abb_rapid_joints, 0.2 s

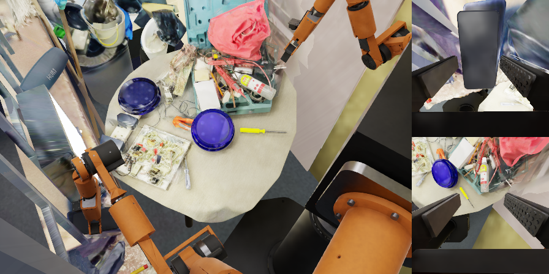R joints 122 -66 -84 -116 29 134 8, 372 -407 344, 24 0 -97, 0 -100 0, 73. L joints -114 -98 106 -77 7 98 -63, 551 345 177, 9 9 -99, 72 -70 0, 70. Camera 97 430 1202, 31 -42 -86, -81 -59 0
T_ROB_R: MoveAbsJ [121.9,-66.0,-83.8,-116.0,29.5,134.3,7.6], vmax, fine, tool0;
T_ROB_R: g_MoveTo 72.6;
T_ROB_L: MoveAbsJ [-113.7,-97.7,106.4,-76.5,7.2,97.9,-62.7], vmax, fine, tool0;
T_ROB_L: g_MoveTo 69.9;

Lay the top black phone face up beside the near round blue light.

T_ROB_L: MoveAbsJ [-113.6,-97.9,106.5,-76.2,7.5,97.7,-63.1], vmax, fine, tool0;
T_ROB_L: g_MoveTo 72.0;
